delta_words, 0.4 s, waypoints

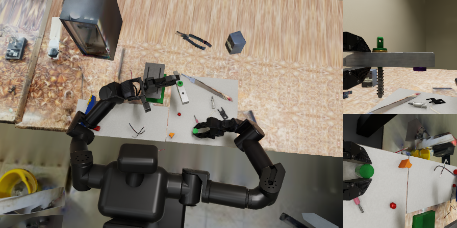R 139 1401 308, -69 72 4, 5 -1 100, 29. L 30 1240 541, 96 5 27, -6 100 1, 26. Camera 1445, 0 96 28, 100 0 0

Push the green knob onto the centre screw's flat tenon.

R left 23 up 153 away 38 tipaway 2 ccw 2 tipright 11 close 29 L close 26
